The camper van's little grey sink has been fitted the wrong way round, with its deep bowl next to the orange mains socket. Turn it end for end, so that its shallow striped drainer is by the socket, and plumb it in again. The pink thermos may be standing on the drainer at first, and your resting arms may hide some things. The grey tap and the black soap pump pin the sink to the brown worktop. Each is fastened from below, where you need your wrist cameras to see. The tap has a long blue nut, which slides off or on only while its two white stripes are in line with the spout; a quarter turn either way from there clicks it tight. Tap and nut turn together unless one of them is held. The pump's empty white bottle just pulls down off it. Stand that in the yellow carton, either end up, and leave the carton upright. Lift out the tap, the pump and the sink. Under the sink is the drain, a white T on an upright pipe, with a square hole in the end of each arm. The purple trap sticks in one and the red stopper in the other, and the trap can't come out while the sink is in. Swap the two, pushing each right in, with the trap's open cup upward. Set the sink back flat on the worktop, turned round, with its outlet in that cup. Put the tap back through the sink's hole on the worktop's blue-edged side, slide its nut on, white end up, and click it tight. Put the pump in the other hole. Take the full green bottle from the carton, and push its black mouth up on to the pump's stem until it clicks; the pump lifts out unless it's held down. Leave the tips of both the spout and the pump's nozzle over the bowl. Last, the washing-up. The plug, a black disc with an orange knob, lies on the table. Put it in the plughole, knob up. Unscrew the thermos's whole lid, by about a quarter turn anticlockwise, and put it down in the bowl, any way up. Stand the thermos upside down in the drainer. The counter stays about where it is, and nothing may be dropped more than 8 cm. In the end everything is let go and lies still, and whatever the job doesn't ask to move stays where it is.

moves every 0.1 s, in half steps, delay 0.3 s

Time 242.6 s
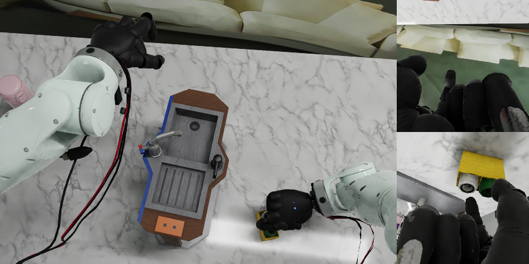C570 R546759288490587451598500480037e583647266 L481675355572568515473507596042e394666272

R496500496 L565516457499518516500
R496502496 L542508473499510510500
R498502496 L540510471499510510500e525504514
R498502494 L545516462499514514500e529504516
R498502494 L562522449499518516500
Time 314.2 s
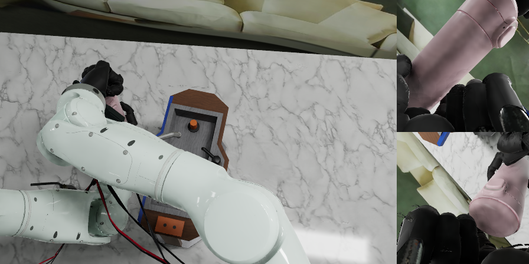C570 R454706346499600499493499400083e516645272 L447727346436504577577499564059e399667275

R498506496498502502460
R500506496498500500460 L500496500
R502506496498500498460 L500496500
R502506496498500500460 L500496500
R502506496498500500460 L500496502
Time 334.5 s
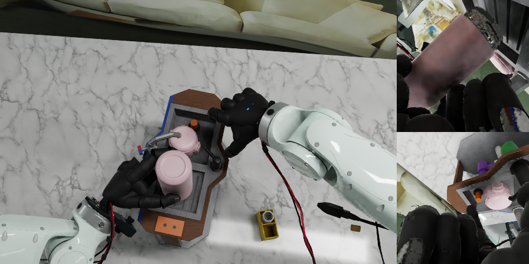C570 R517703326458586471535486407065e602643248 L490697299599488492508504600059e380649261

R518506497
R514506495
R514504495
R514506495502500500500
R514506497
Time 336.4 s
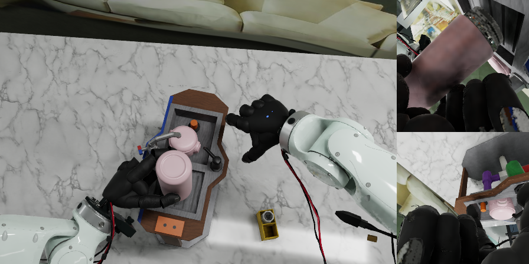C570 R526706324458587473535488407065e606645242 L490699299599489493508506600059e380650261

L500510498
L502510498
L502510498
L500500500
L500500500500500500490
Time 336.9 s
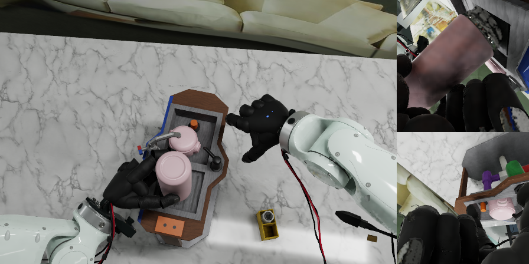C570 R526706324458587473535488407065e606645242 L489701299599488493508505600059e381651262

hold
hold
hold
hold
hold
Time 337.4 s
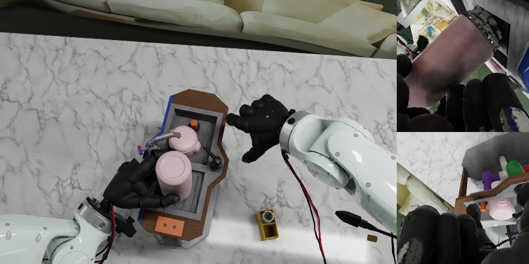C570 R526706324458587473535488407065e606645242 L489701300599488493508505600059e381651262

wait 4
L500500500500500500514
hold
hold
L500500500500500500490
L500500500500500500488
L500500500500500500495
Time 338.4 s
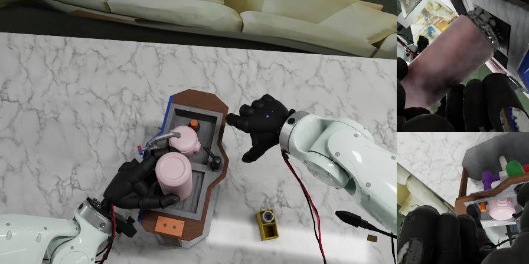C570 R526706324458587473535488407065e606645242 L490701300599488493508505600068e381651263

hold
hold
hold
L500502500500500500528
L500502500500500500528
L500500500500500500514
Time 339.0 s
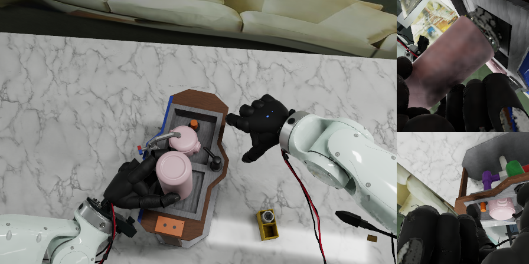C570 R526706324458587473535488407065e606645242 L490701299599488493508505600061e381651263

hold
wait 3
L486500501
L472502502
L464504505
L462504507
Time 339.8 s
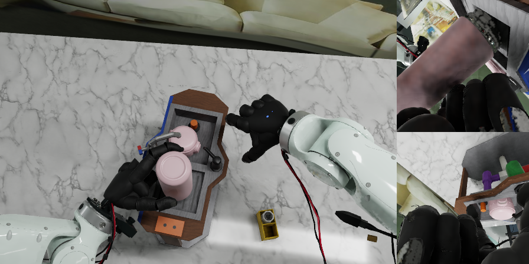C570 R526706324458587473535488407065e606645242 L489701299599488492508505600084e380651261

L463502509
L461500511
L461496513502498500500
L459496513504498500500
L457496534
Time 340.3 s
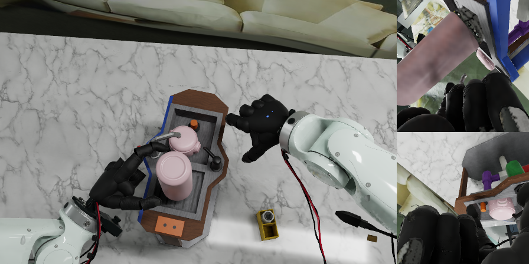C570 R526706324458587473535488407065e606645242 L481701300599488492509505599084e375649255

L456498552
L460496555
L475498534
L480500530
L482502528498500500500
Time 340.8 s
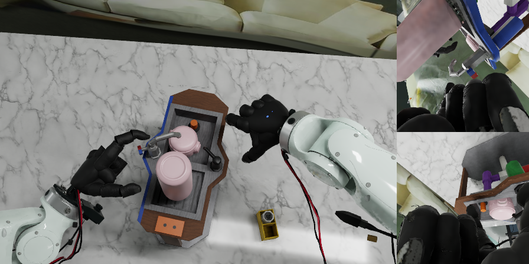C570 R526706324458587473535488407065e606645242 L471701308599488492508504600084e372648250

L484504529
L488502523
L489502519
L491502515
L493502513
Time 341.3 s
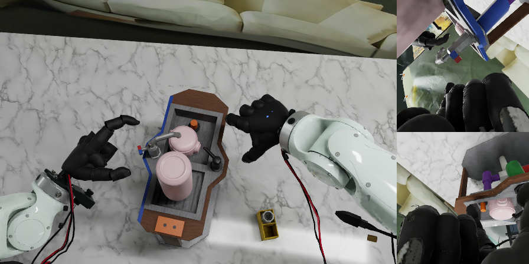C570 R526706324458587473535488407065e606645242 L467701315599488493508504600084e372647250

L493502513
L493504513
L495502510
L498502506
hold
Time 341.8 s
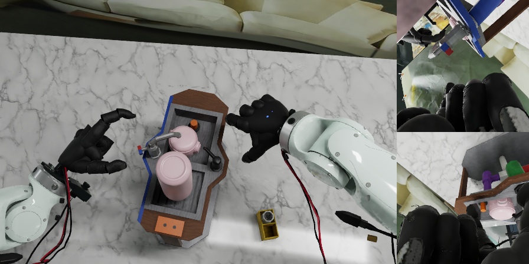C570 R526706324458587473535488407065e606645242 L465702318599488493508504600084e373647251

hold
hold
hold
hold
hold
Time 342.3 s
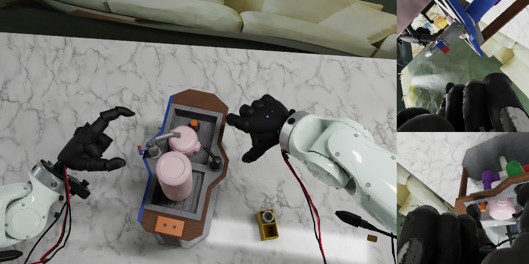C570 R526706324458587473535488407065e606645242 L465702319599488493508504600084e373647251

hold
hold
hold
hold
hold
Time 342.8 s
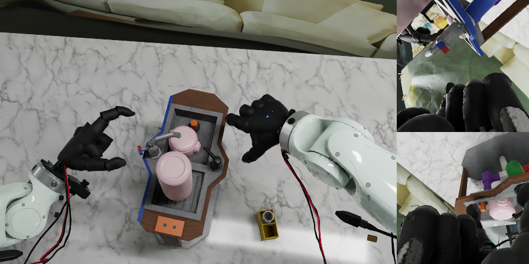C570 R526706324458587473535488407065e606645242 L465702319599488493508504600084e373647252

hold
hold
hold
hold
hold
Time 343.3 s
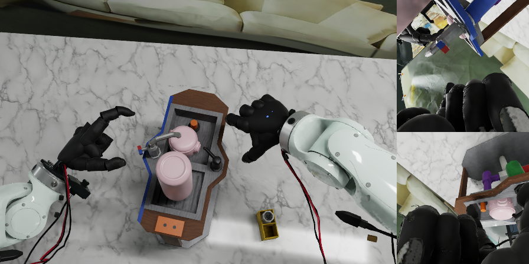C570 R526706324458587473535488407065e606645242 L465702319599488493508504600084e373647252

done
